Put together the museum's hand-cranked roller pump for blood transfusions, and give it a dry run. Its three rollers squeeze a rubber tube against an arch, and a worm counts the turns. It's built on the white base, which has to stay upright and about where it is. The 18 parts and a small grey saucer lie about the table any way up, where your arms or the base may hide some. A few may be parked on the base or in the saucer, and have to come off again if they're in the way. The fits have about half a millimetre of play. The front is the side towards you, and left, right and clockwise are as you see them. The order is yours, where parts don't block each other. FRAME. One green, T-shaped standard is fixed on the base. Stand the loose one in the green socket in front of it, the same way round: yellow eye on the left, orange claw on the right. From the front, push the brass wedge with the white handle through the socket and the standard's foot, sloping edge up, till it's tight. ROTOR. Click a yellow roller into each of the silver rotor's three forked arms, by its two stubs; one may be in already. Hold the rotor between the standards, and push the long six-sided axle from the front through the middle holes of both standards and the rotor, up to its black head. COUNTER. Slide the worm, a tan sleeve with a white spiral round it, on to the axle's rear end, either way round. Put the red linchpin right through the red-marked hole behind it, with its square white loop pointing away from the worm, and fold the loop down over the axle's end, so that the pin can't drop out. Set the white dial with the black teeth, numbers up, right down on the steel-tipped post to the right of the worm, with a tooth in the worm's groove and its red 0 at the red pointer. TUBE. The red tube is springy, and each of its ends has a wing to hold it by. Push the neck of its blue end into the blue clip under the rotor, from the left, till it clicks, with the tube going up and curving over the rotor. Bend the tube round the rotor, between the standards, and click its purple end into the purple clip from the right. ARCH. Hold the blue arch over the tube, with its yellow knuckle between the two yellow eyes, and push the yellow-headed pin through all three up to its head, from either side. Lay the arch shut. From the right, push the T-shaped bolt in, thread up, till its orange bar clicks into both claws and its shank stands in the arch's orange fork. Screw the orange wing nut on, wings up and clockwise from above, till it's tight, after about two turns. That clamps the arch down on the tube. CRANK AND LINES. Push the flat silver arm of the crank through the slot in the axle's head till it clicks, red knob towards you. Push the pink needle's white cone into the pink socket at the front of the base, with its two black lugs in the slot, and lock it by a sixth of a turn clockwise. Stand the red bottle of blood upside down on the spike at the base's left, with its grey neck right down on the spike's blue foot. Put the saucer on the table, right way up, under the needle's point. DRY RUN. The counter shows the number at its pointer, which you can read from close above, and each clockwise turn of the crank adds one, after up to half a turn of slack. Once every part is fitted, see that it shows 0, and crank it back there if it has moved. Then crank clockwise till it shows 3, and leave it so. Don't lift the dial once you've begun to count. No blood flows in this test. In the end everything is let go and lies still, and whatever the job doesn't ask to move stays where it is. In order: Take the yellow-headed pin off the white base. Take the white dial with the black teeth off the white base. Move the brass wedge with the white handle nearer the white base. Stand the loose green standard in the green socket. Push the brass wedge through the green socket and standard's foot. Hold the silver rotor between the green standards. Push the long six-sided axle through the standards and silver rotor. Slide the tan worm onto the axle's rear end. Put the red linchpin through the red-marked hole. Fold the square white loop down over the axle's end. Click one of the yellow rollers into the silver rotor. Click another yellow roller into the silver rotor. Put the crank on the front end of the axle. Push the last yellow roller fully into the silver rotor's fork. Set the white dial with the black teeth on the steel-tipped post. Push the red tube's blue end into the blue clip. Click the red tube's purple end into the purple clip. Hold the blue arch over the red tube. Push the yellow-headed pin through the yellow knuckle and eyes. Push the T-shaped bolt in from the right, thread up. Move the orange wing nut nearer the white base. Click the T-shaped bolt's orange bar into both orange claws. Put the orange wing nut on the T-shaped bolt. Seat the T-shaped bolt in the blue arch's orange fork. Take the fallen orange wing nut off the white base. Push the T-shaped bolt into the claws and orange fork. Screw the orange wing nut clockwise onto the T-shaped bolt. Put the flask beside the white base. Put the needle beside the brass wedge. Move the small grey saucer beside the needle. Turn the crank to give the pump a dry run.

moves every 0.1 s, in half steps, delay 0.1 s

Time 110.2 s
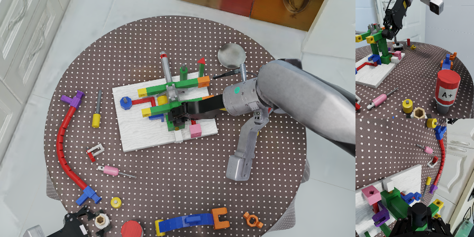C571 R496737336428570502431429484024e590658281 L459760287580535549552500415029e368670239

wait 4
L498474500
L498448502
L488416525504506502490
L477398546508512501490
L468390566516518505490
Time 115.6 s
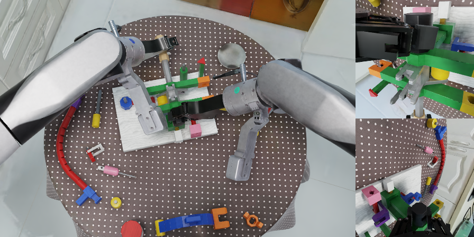C571 R496737336428570502431429484024e590658281 L488737375537581546415549482029e408674290

L505504484
L505504482
L505504480
L505504482
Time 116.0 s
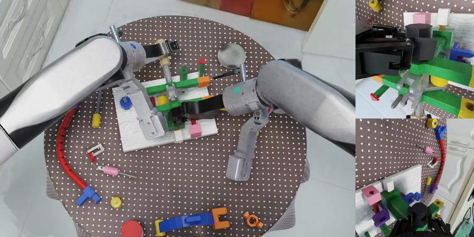C571 R496737336428570502431429484024e590658281 L488737373537581546415549482029e407675289

L505504482
L505504482
L505504482
L505504482
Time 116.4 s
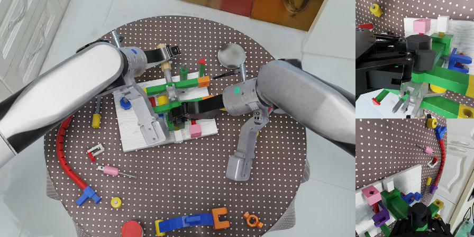C571 R496737336428570502431429484024e590658281 L489737370537581546415550482029e406675288

L505504482
L505504482
L505504482
L505504480
